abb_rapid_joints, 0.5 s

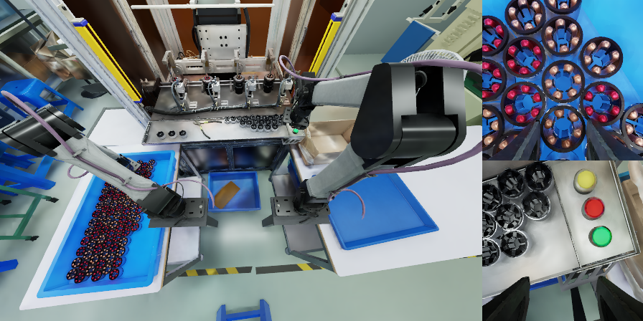R joints 0 92 55 -30 6 13, 359 -244 92, 40 -10 -91, -24 -97 0, 52. L joints 57 132 47 27 -4 -6, 210 579 -97, 24 49 -84, 90 -44 0, 35. Camera -87 0 565, 47 -1 -88, -2 -100 1
T_ROB_R: MoveAbsJ [0.3,92.1,55.4,-29.5,5.7,13.2], vmax, fine, tool0;
T_ROB_R: g_MoveTo 51.8;
T_ROB_L: MoveAbsJ [57.1,131.9,46.8,27.4,-3.5,-5.6], vmax, fine, tool0;
T_ROB_L: g_MoveTo 34.6;

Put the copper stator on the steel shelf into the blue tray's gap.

T_ROB_R: g_MoveTo 52.1;
T_ROB_L: MoveAbsJ [57.4,108.0,42.4,5.8,-6.3,-11.4], vmax, fine, tool0;
T_ROB_L: g_MoveTo 89.5;
